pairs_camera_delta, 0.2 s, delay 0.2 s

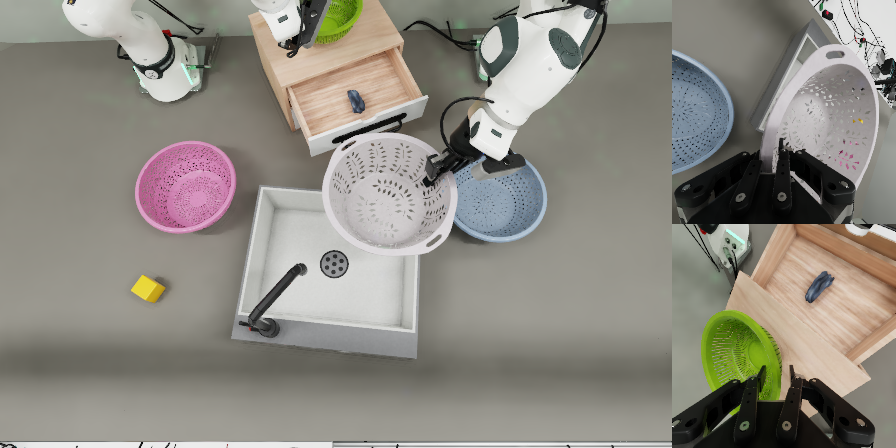R -74 -471 982, 24 -7 97, -40 90 16, 41. L 208 -96 871, -39 49 78, -82 20 -54, 15. Camera 1026, -4 -34 -94

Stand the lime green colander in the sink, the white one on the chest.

R: position x=+3 y=+0 z=+3 rotation rx=+0.0 ry=-0.1 rz=-0.4 grip=-1 | L: position x=+0 y=+0 z=+0 grip=-15
